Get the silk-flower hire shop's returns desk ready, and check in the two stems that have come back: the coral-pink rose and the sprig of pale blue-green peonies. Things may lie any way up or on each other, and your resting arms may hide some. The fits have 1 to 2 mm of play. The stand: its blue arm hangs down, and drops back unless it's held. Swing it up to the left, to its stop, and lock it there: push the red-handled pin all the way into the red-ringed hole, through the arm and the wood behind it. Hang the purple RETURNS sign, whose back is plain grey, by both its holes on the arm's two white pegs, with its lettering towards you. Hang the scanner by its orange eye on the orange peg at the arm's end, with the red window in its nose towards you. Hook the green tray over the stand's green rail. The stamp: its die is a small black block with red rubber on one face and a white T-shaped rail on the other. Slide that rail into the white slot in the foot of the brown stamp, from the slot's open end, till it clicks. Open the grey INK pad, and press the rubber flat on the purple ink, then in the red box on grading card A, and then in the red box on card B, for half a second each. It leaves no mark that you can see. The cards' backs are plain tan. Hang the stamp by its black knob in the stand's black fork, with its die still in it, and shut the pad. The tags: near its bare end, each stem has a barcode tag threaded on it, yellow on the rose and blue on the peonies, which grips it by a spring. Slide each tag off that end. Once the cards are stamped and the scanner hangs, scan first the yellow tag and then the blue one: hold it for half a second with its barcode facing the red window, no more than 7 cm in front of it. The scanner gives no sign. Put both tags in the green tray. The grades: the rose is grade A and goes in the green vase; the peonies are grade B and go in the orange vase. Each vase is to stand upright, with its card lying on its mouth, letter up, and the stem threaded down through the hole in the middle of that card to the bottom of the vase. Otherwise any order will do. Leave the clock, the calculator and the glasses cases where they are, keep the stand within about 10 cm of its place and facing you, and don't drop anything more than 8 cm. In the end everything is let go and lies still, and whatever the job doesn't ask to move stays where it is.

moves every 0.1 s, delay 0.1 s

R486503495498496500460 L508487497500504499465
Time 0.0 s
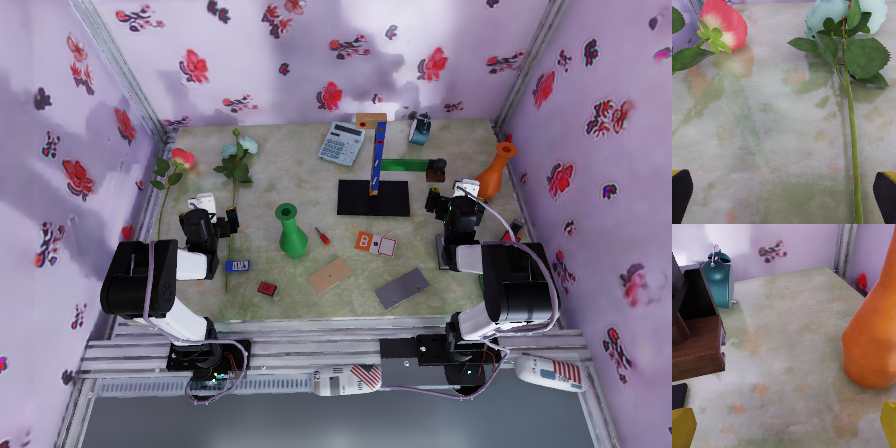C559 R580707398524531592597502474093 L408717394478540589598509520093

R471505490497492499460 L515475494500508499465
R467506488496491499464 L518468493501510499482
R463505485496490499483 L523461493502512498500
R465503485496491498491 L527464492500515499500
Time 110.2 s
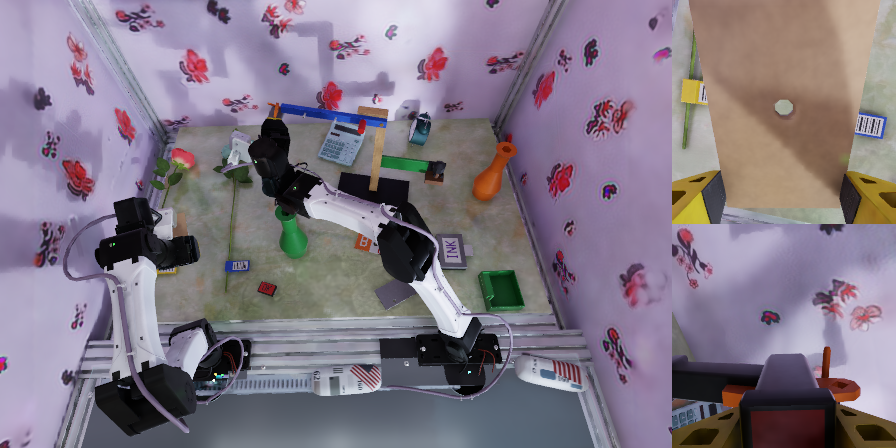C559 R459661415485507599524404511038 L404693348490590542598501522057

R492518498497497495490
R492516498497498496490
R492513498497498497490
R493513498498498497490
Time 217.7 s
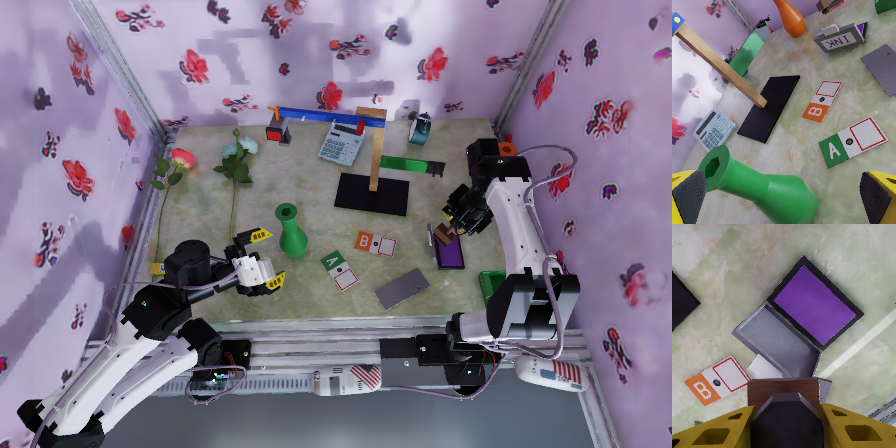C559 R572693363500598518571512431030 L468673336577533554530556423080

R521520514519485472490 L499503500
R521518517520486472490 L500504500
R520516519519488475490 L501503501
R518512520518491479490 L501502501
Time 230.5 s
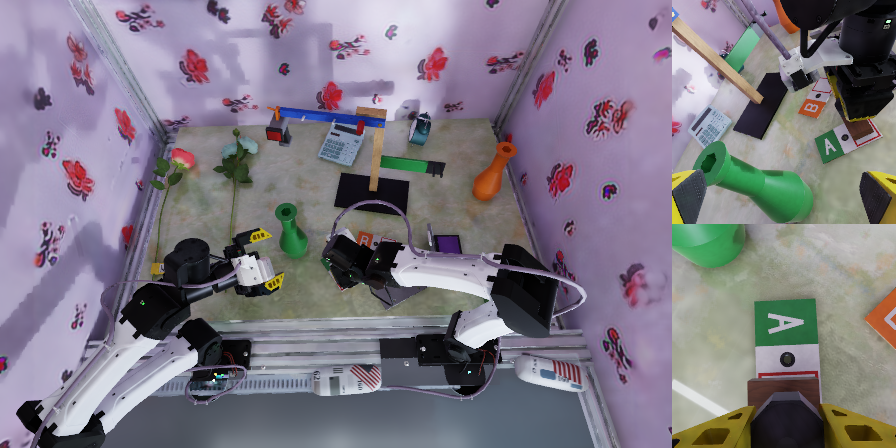C559 R501715346472585545585499553030 L468674336577535553530554421080

R505515498
R506513498
R505511499
R506510499
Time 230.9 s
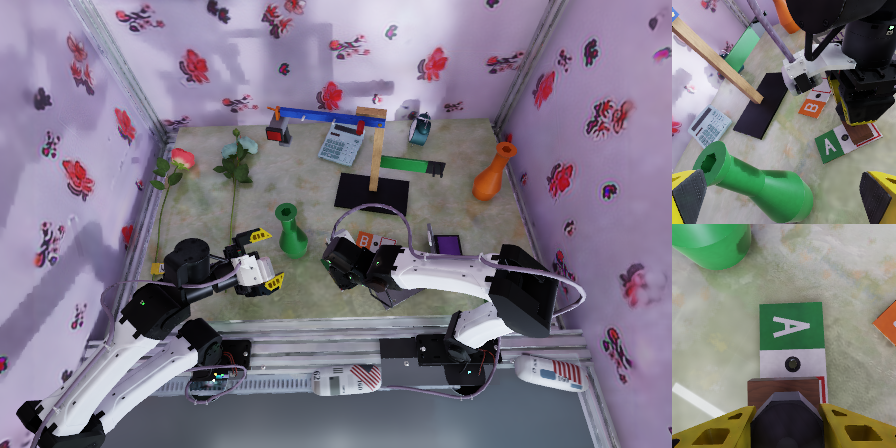C559 R501716346470584546584500554030 L468674336577535553530554421080

R507510499
R510513497500500496490
R511515496499500495490
R511515496499500495490
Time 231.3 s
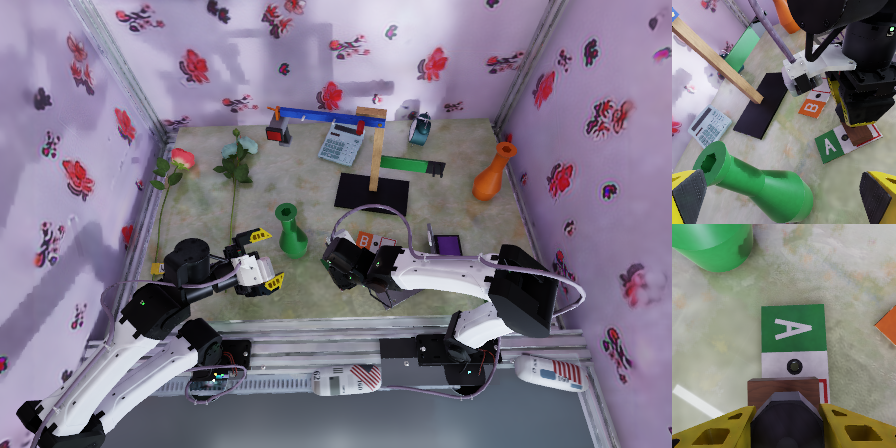C559 R501718346471584546584500554030 L468674336577535553530554421080

R509513496498500495490
R510513495498500495490
R511514494498499495490
R511514495498500495490
R511514495498500495490
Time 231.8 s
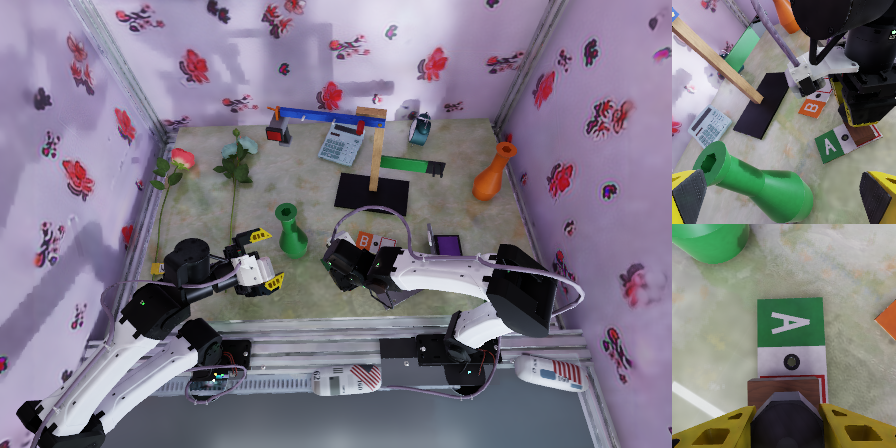C559 R502718346471584546584499554030 L468674336577535553530554421080

R511514495498500495490
R511514495498500495490
R511514495498500495490
R511514495498500495490
R511514494497500495490
R511514494497500495490
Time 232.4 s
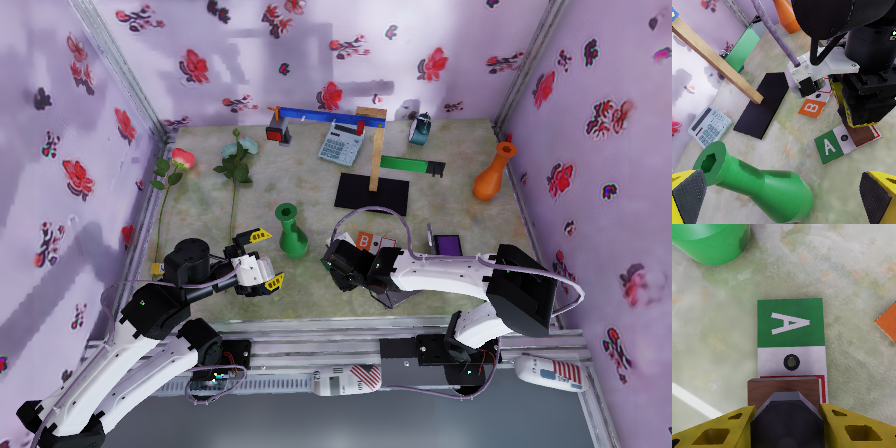C559 R501718346471584546584499554030 L468674336577535553530554421080

R511514494496500495490
R511514494496500495490
R511514494496500495490
R511514494496500495490
R511511494497500495490
R510509495497500496490
R508504497498501497490
R506499498499501498490
R506490499
R505482500
R510475504500497499490
R512468508500494500490
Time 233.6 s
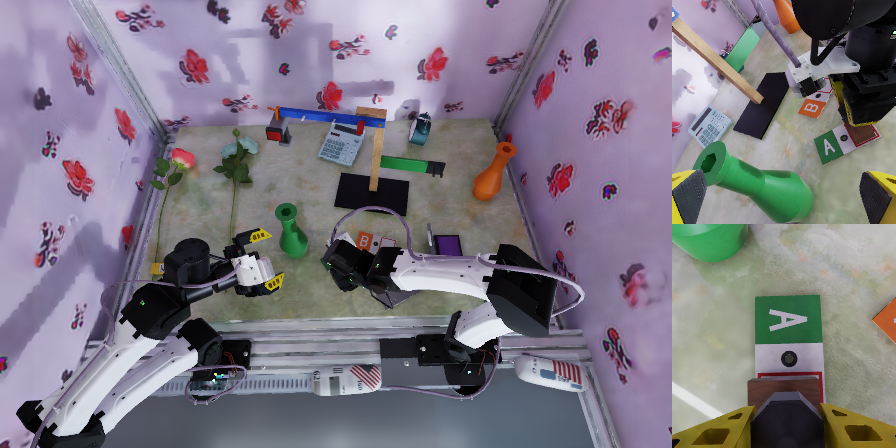C559 R503718346473585545583497555030 L468674336577535553530554421080

R518468516501487502490
R523469522501482503490
R526475524501476503490
R527483520500471503490
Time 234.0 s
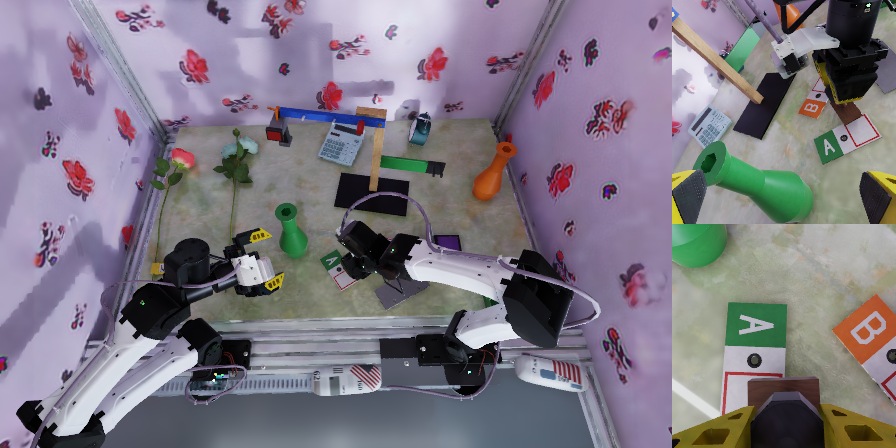C559 R511712354469585544578496562030 L468674336577535553530554421080

R527489517499467502490
R526492514499465502490
R524491513500463503490
R519489512500464504490
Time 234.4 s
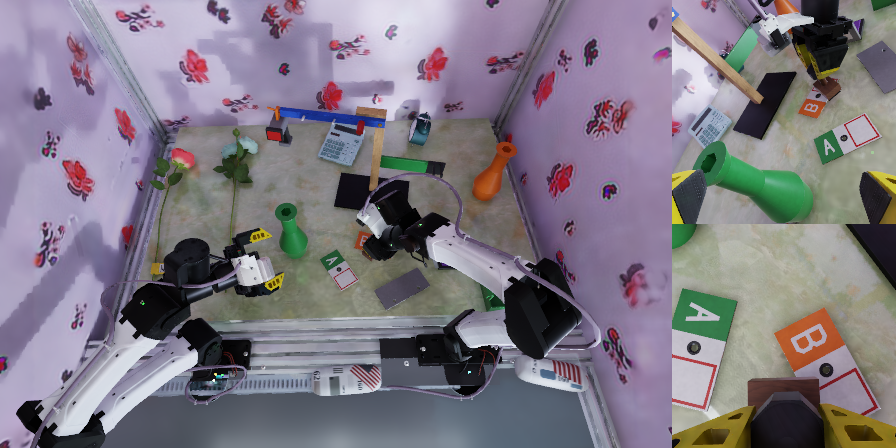C559 R524712363462586534562496578030 L468674336577535553530554421080

R508487508500470504490
R504487506501473505490
R503488505501477506490
R505491505500480506490
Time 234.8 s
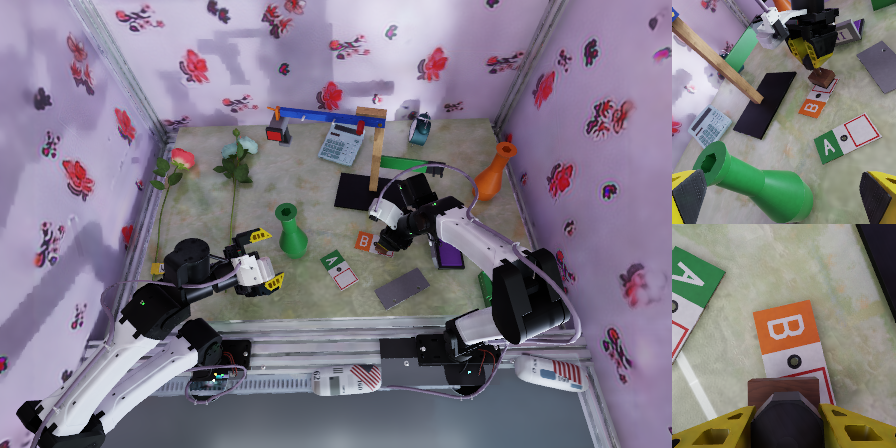C559 R530713367456586524542496591030 L468674336577535553530554421080

R503489504500486505490
R498491501500489506490
R496492499500491506490
R497495500499494506490
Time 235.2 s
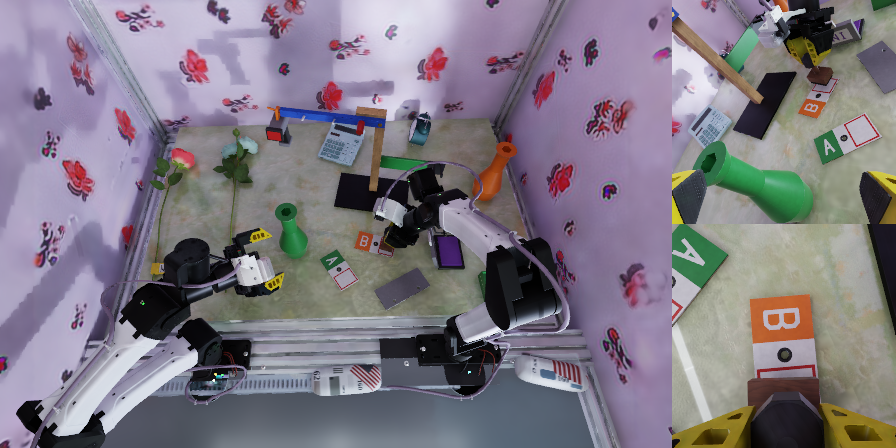C559 R532714369453586520532496595030 L468674336577535553530554421080

R498496501499495505490
R497495501499496505490
R496496501499497506490
R495497500499498506490
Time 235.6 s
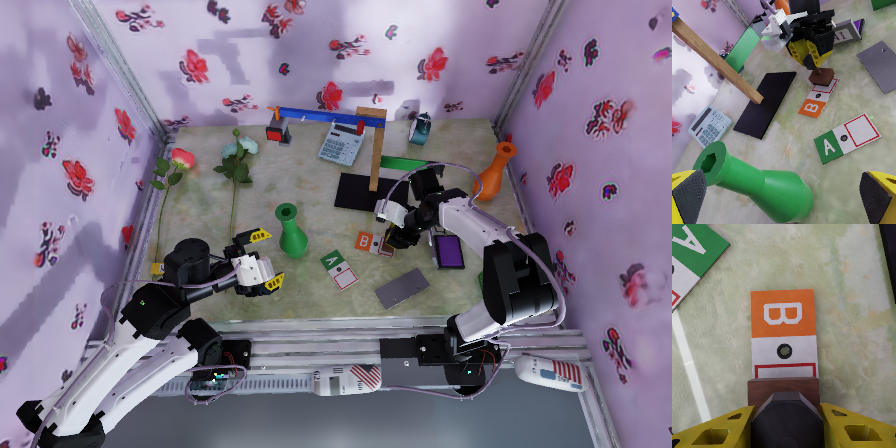C559 R533717369453587517529496596030 L468674336577535553530554421080

R495496500500499506490
R495495500500499506490
R495495500500499506490
R495494499499499506490
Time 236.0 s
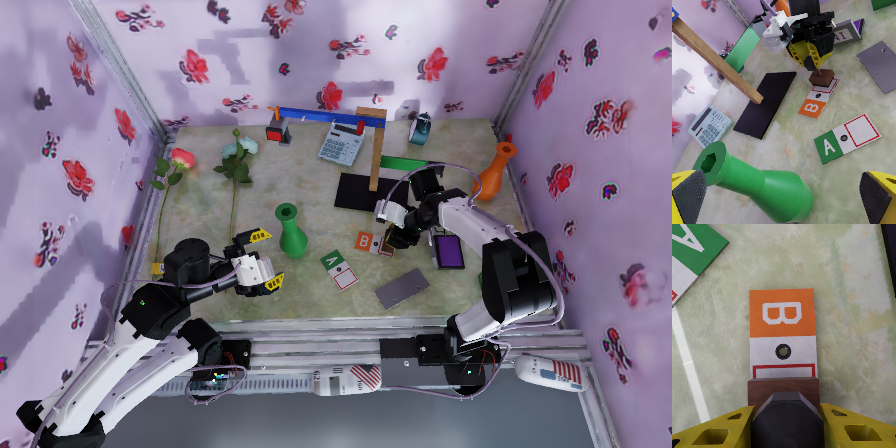C559 R533717369453586518528496596030 L468674336577535553530554421080

R495494499499499506490
R495494498499499506490
R496495499499499505490
R497496499499499503490
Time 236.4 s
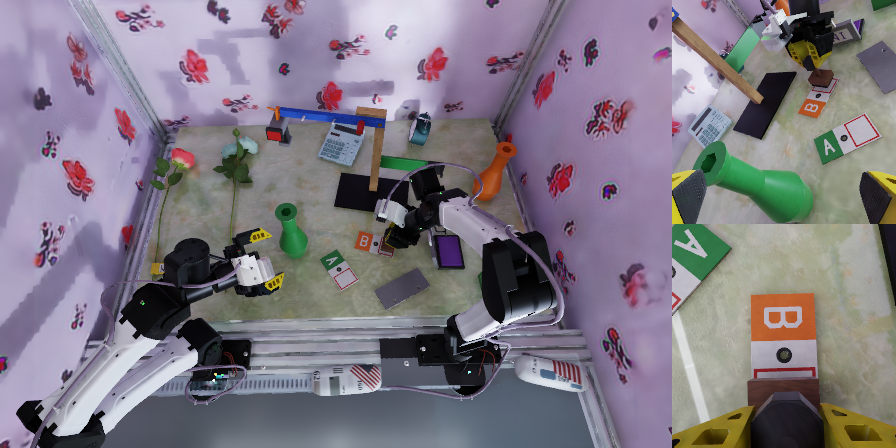C559 R532716369450585517528497596030 L468674336577535553530554421080

R498497499
R499498500
hold
hold
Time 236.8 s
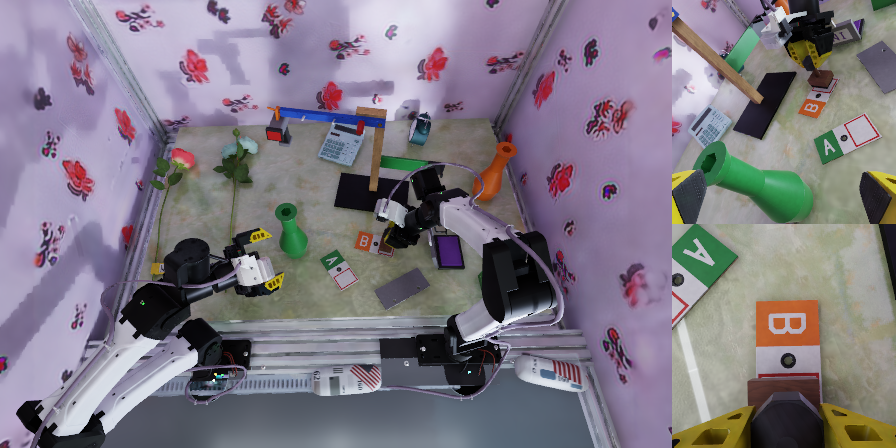C559 R532716369448584516527498596030 L468674336577535553530554421080

hold
R501500500
R501501500
R502504500499501498490
R502507500499501497490
R502508500499501497490
R503508500500502497490
R503507500500502497490
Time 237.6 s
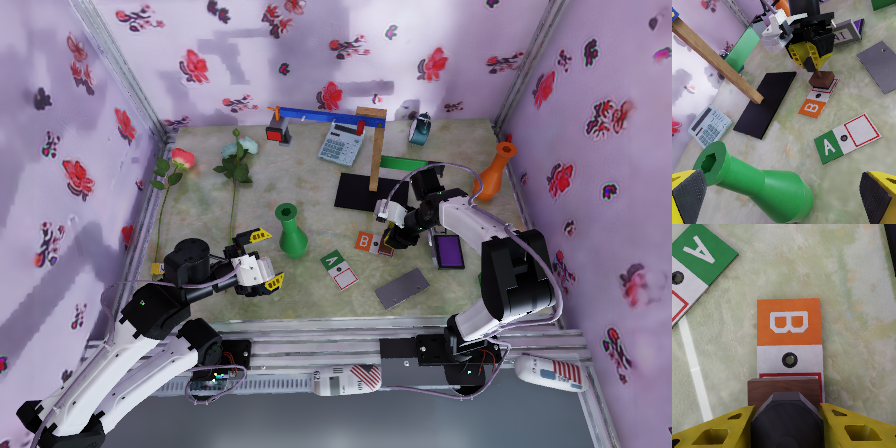C559 R532717369448584515527499596030 L468674336577535553530554421080

R503508500500502497490
R503508500500501497490
R503507500501501497490
R504509499500502497490
R505509498500502496490
R506511497499502496490
R506513496498502495490
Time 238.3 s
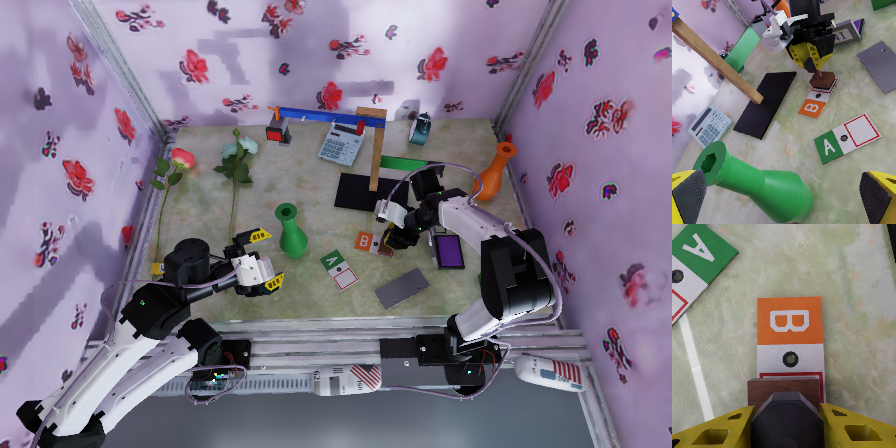C559 R532717369449585515527500596030 L468674336577535553530554421080

R506514495498502495490
R507515495498502495490
R507513495498502495490
R506512496498502495490
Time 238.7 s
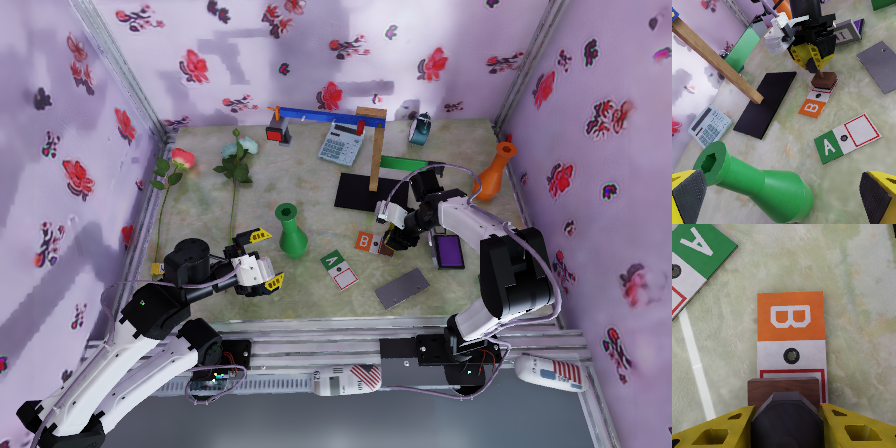C559 R532718369450585514527500596030 L468674336577535553530554421080

R506512495498502495490
R506512496498502495490
R506512496498502495490
R506512496498502495490
R507512496498502495490
R506511496498502496490
R506511496498502496490
R506511496498502496490
R507511496498502496490
R506511496498502496490
R505509497499502496490
R504507497499502497490
R504502499500502498490
R502497501501501499490
R502487501
R501477502502501499490
R503464505503504499490
R504452507503506500490
R508449510503513501490
R512452510503518501490
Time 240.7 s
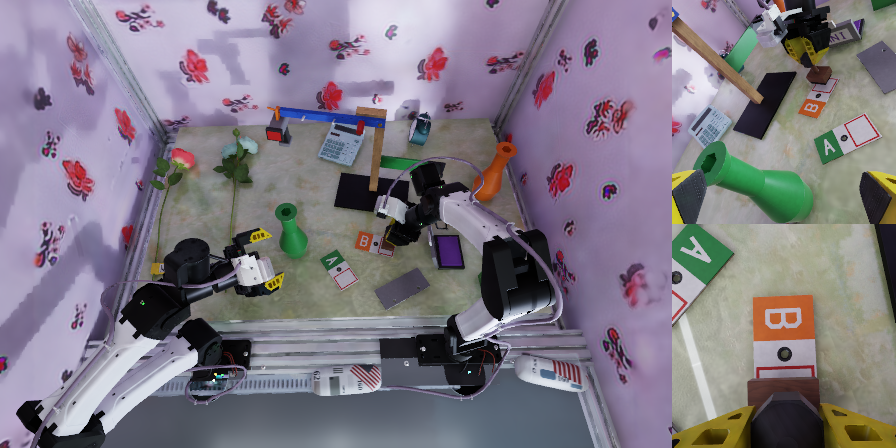C559 R533710371451586517531498595030 L468674336577535553530554421080

R517460511501524501490
R520465512501527500490
R520465516501529501490
R520464517503530501490
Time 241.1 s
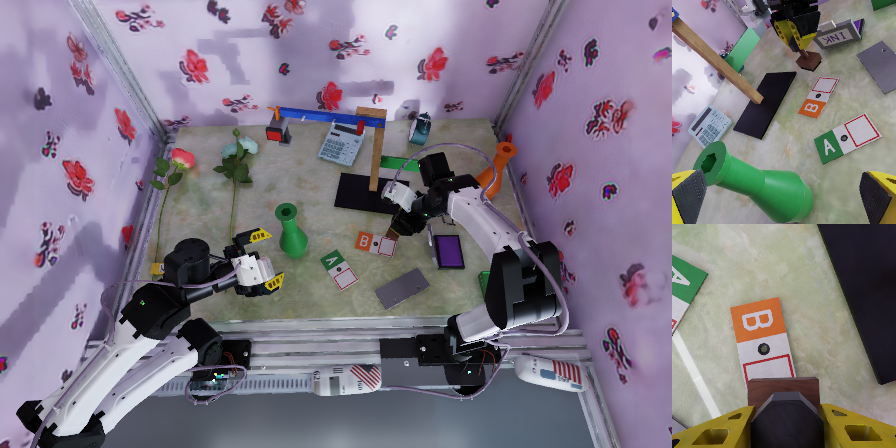C559 R538704374457587525551500586030 L468674336577535553530554421080

R521462519504530501490
R521462519504531501490
R522462519505531501490
R522464518505531501490
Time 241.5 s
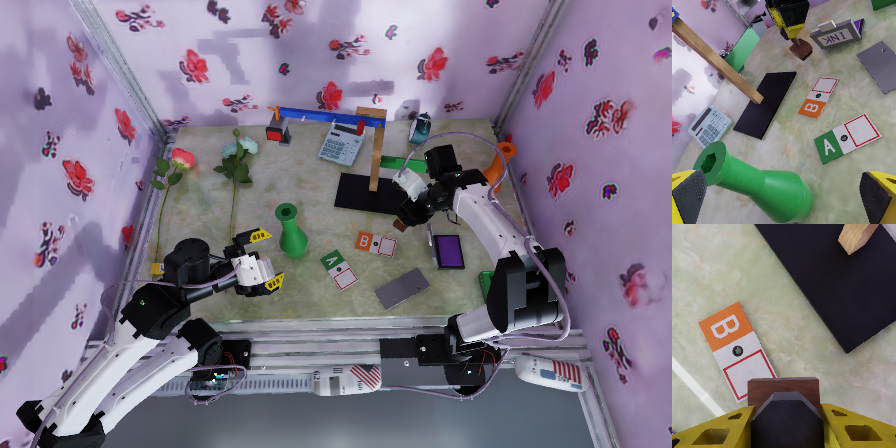C559 R543699379466588535572500569030 L468674336577535553530554421080

R523468517505531501490
R524470516505531501490
R524474516506532501490
R524476516506532500490
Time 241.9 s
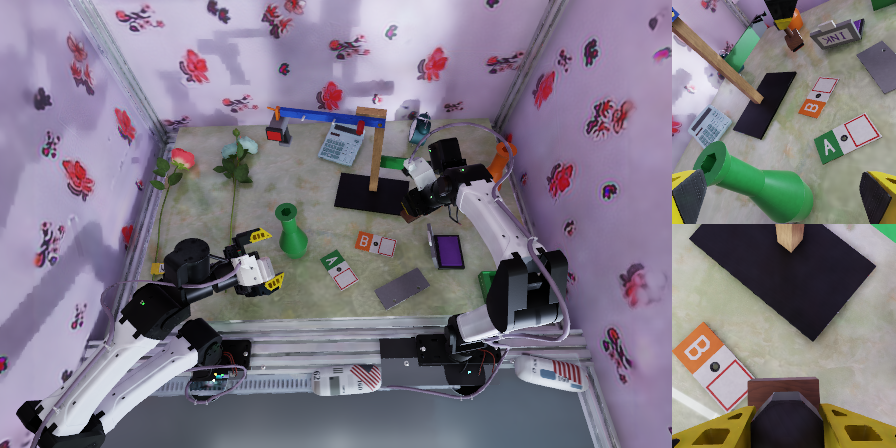C559 R549696383477588541588501547030 L468674336577535553530554421080

R524477517506532500490
R525477519507532500490
R525479520507532500490
R526482520506533500490
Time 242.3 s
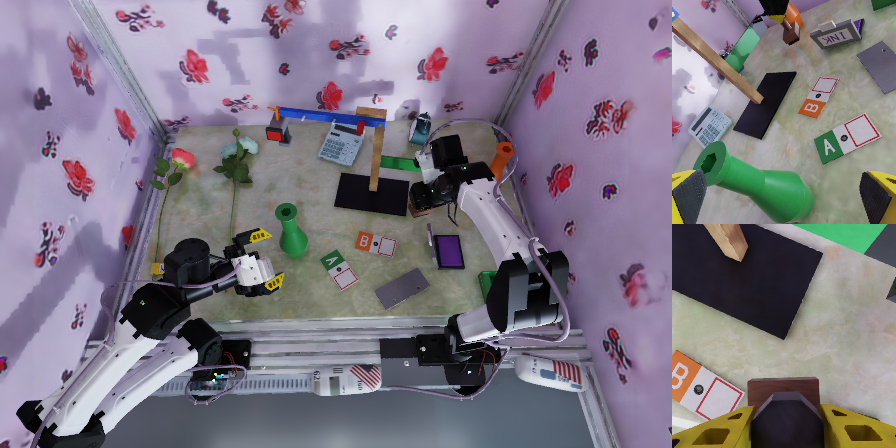C559 R555694386491588546598499521030 L468674336577535553530554421080

R526485521506532499490
R525485521506530499490
R522485522506525499490
R519484522506520499490
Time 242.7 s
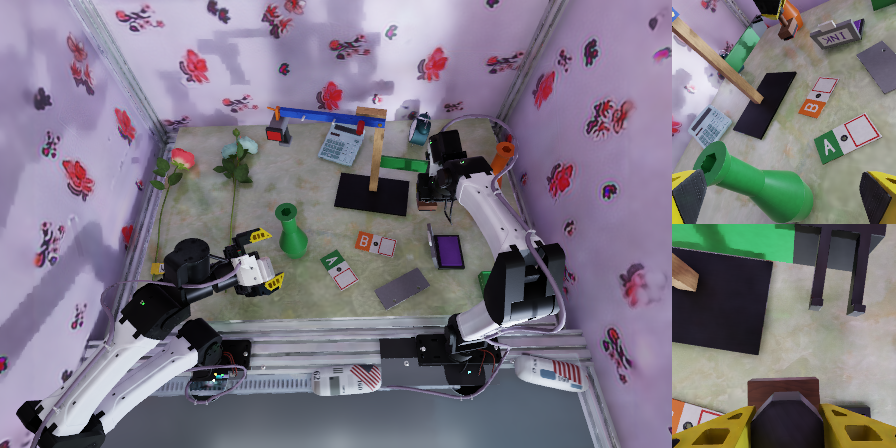C559 R560695391503588547600499496030 L468674336577535553530554421080

R515484519506514499490
R512484516505510499490
R510485515505507499490
R509485516505505499490
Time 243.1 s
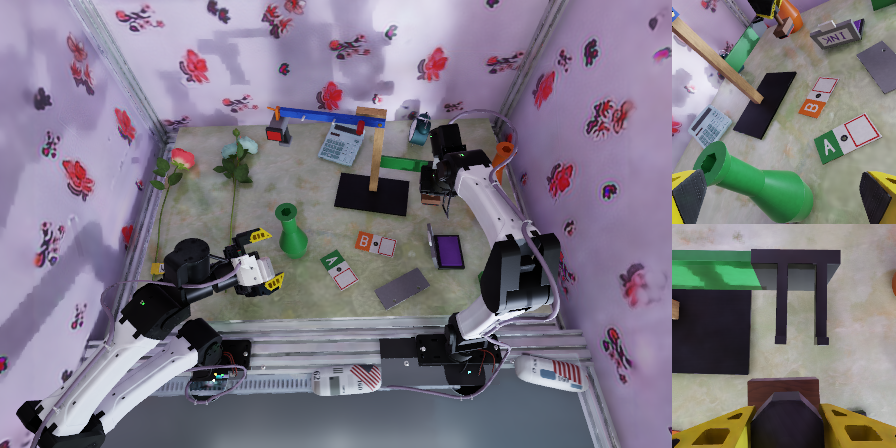C559 R562694395507588547599499487030 L468674336577535553530554421080

R508486515505505499490
R507485513505504499490
R506485513505504499490
R506485513505503499490
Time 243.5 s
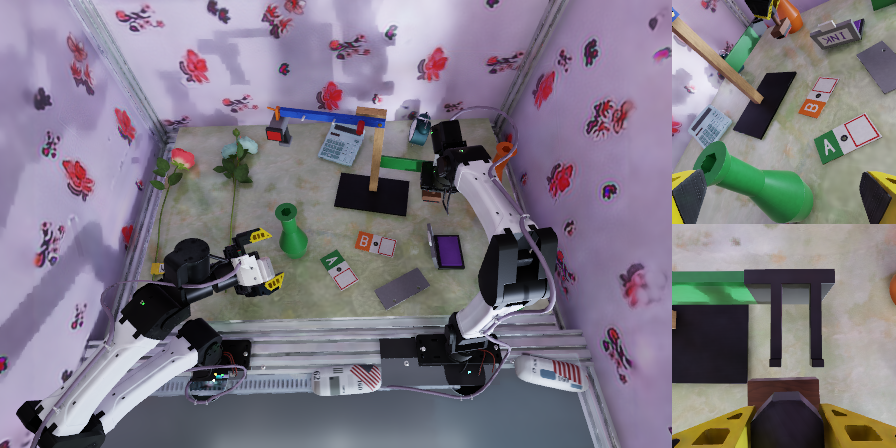C559 R563694397508588547599499486030 L468674336577535553530554421080

R506485512505503499490
R506486509505503499490
R505485508505503499490
R505485508505503499490
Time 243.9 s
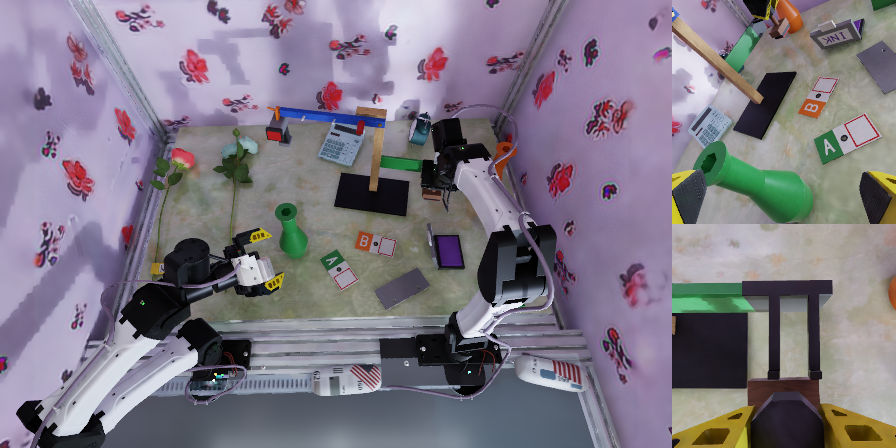C559 R564694398508588547599499485030 L468674336577535553530554421080

R505485508505503499490
R505485508505503499490
R504488506504503499490
R503493503503502499490
R502496501
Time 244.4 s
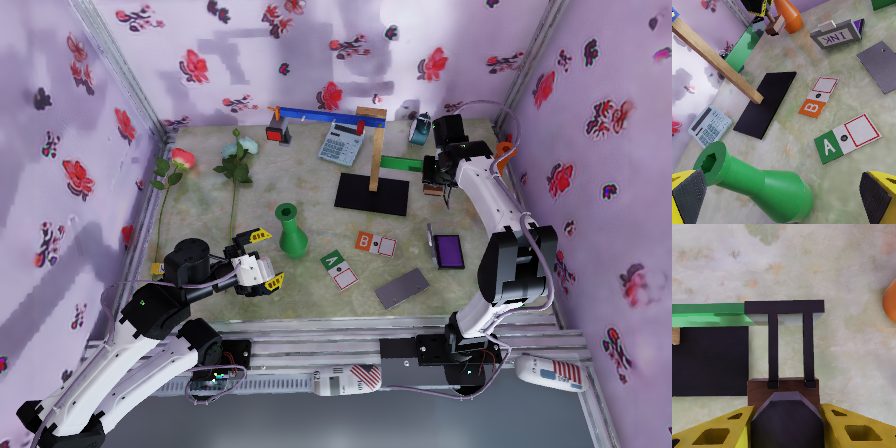C559 R564691400509586550599499484030 L468674336577535553530554421080

R501497501
R500497501
R500497501
R500498501
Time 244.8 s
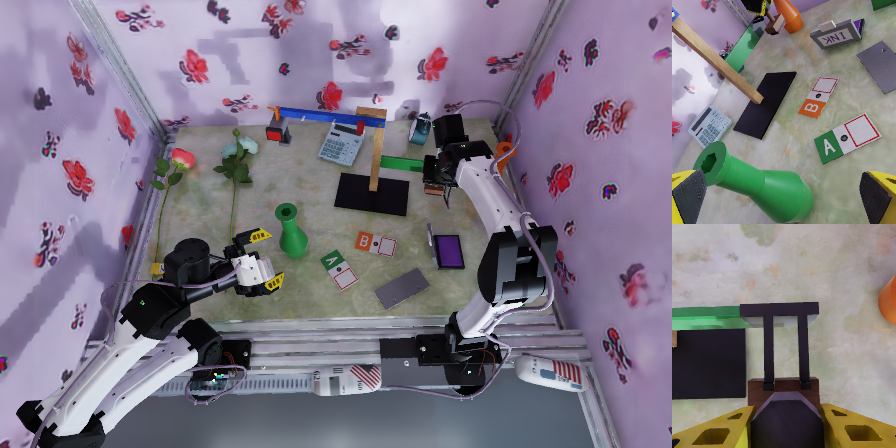C559 R565691400510586550598498483030 L468674336577535553530554421080

R500498501
R500498501
R500498501
R499498501
R499498501
R499498501
R499498501
R499498500
R499498500
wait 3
R500499500
hold
R500499502
R501499503500500499490
R501499505
R502499506
R502499508
R502501508
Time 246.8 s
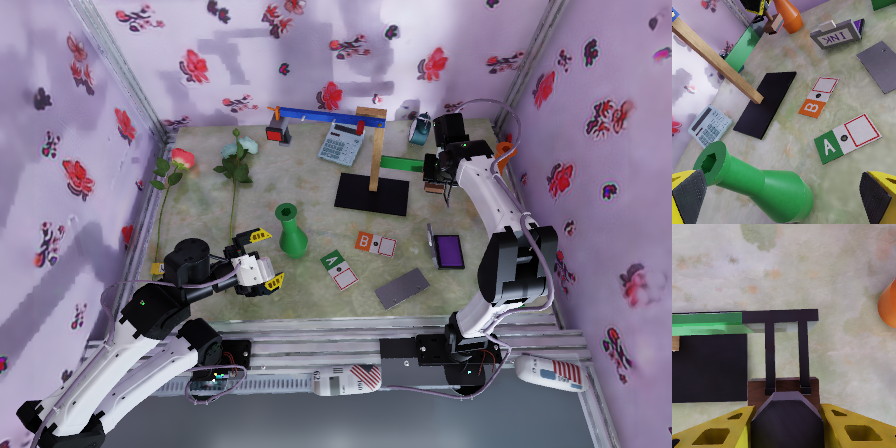C559 R565690401510585551598499483030 L468674336577535553530554421080

R503503508
R503506508
R503508509
R503510511497500499490
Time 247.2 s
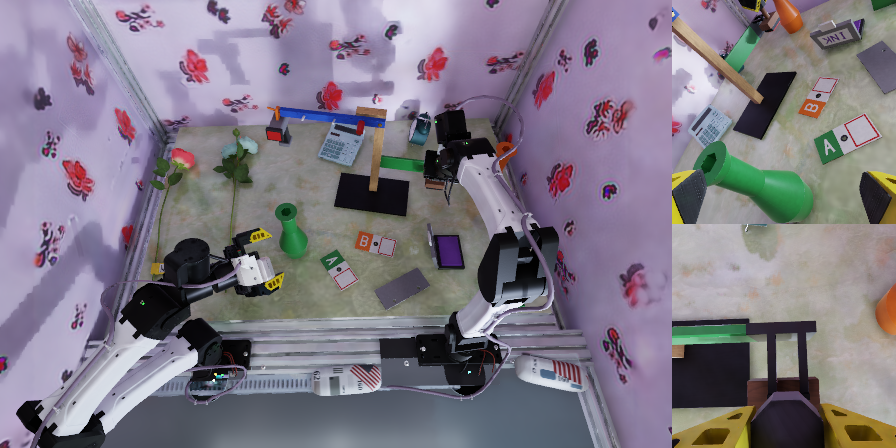C559 R565688402510584553598499482030 L468674336577535553530554421080

R503512512496500499490
R503512513496500499490
R503512512496500499490
R502512512496500499490
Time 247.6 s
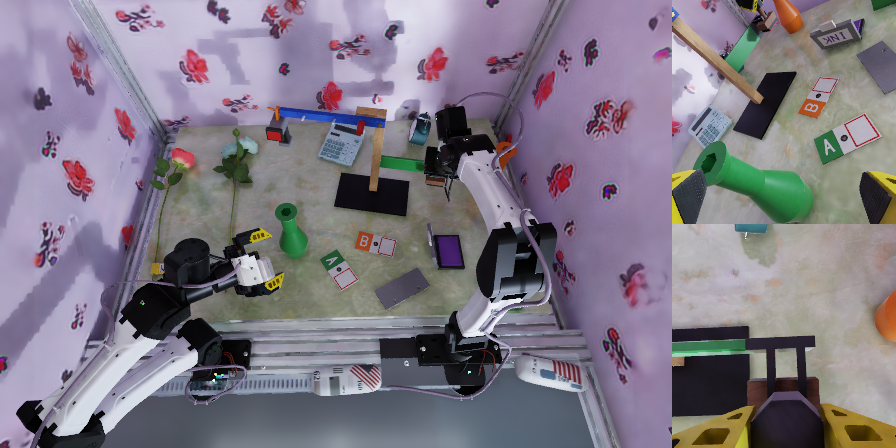C559 R566688405511584553598499481030 L468674336577535553530554421080

R503512512496499499490
R502512511496499499490
R502512509496499499490
R501512508496499499490
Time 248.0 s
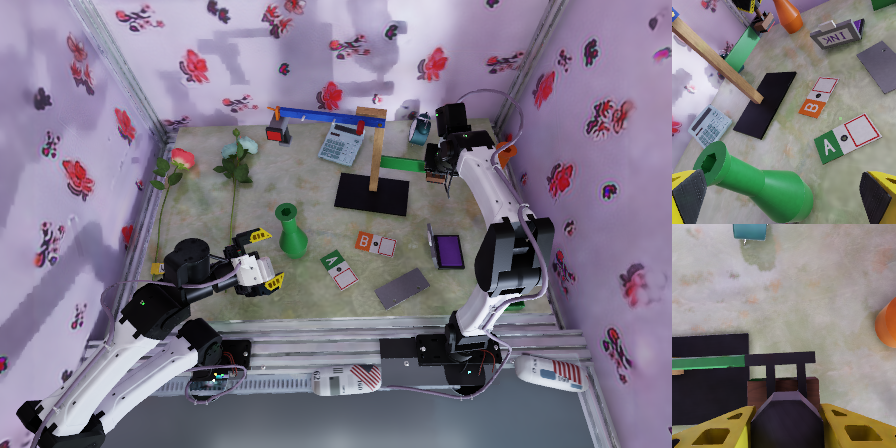C559 R566688407511584553598499481030 L468674336577535553530554421080

R501512507496499499490
R501512506496499499490
R501514505496499499490
R501516505496499499490
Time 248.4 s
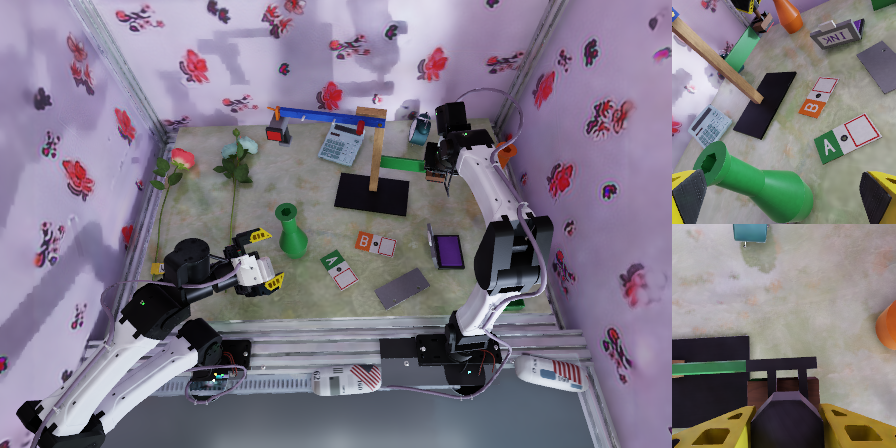C559 R566688408511584553598499481030 L468674336577535553530554421080

R501518503496499499490
R501518502497498499490
R501519502497498499490
R501522501496499499490
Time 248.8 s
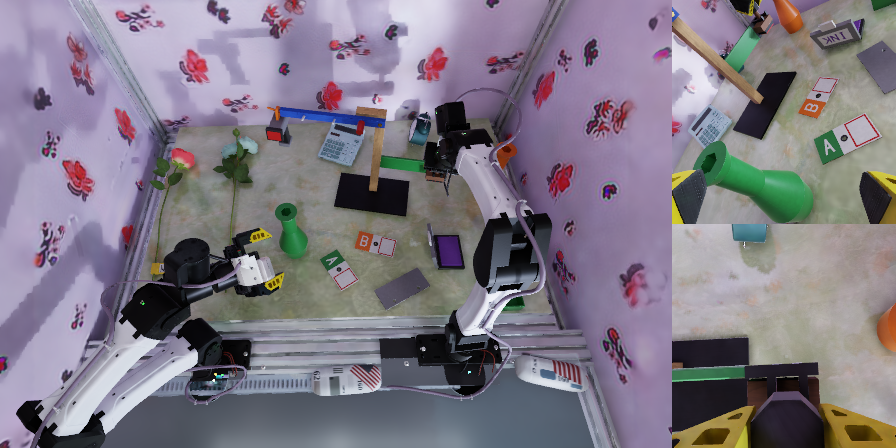C559 R566689409511584554598499481030 L468674336577535553530554421080

R501523499496499499490
R501522499496499499490
R501520499496499499490
R501517499496499499490
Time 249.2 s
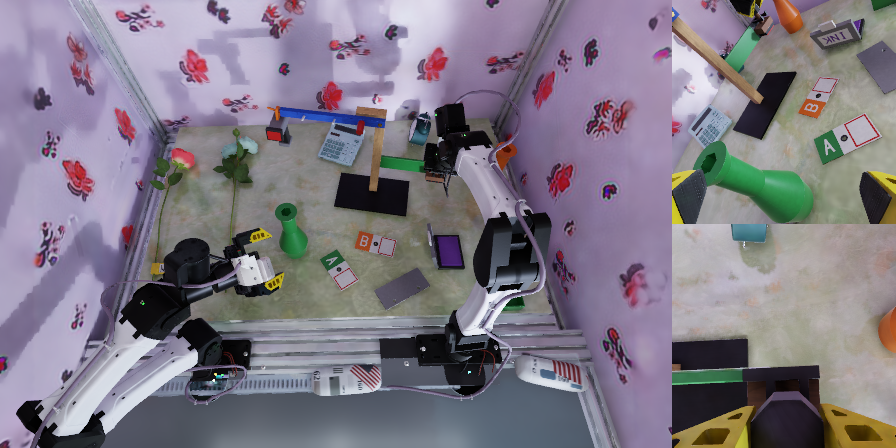C559 R566690409511584554598499481030 L468674336577535553530554421080

R501517499496499499490
R501516499496499499490
R500513499496499500490
R500507499
